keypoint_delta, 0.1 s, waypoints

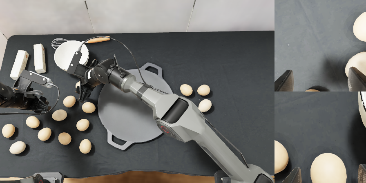R -227 823 373, -55 82 15, 27 0 96, 56. L -360 770 287, 8 96 28, 92 3 -38, 56. Camera 866, -2 92 38, 100 2 0

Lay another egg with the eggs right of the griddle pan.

R497523500500498505500499496 L500501500503500497496499502
